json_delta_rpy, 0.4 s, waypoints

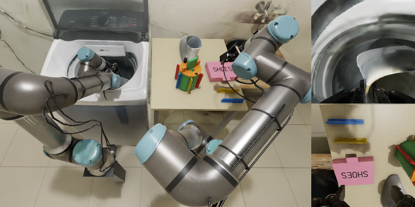R 374 -367 1078, 48 -1 -88, 2 100 0, 88. L 545 265 795, 37 -26 -89, -55 71 -43, 15. Camera -184 3 1611, 52 -1 -85, 0 -100 2

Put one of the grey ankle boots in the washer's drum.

{"left": {"position": {"x": 0.9, "y": -0.4, "z": -3.2}, "rotation": {"roll": 0.3, "pitch": 0.0, "yaw": 0.3}, "grip": 0.63}}
